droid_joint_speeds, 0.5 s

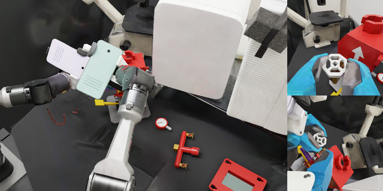R joints 22 89 -97 38 63 45, 380 19 312, 43 70 -57, 80 0 60, 58. L joints -43 84 -74 55 49 70, 430 100 232, 90 -2 -43, -3 -100 0, 36. Camera -191 -482 1119, 53 34 -78, 54 -84 0

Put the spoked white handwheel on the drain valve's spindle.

[0.00, 0.00, 0.00, 0.00, 0.00, 0.00, 0.57, 0.01, 0.00, 0.05, 0.03, -0.03, -0.04, 1.00]
